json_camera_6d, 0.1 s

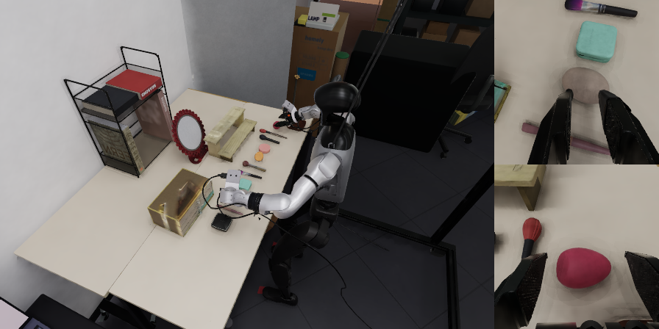R 163 -227 1534, -79 14 60, 38 -66 65, 70. L -46 112 1166, 11 0 99, 99 9 -11, 23. Camera 974, 0 -70 -71
{"right": {"position": [0.163, -0.227, 1.534], "rotation": [-0.486, -0.741, -0.465, 0.384, -0.658, 0.648], "gripper": 0.070}, "left": {"position": [-0.046, 0.112, 1.166], "rotation": [0.094, -0.996, -0.009, 0.990, 0.094, -0.108], "gripper": 0.023}}

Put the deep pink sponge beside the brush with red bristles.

{"right": {"position": [0.173, -0.253, 1.500], "rotation": [-0.474, -0.750, -0.461, 0.389, -0.649, 0.654], "gripper": 0.070}, "left": {"position": [-0.046, 0.111, 1.166], "rotation": [0.094, -0.996, -0.009, 0.990, 0.094, -0.109], "gripper": 0.023}}
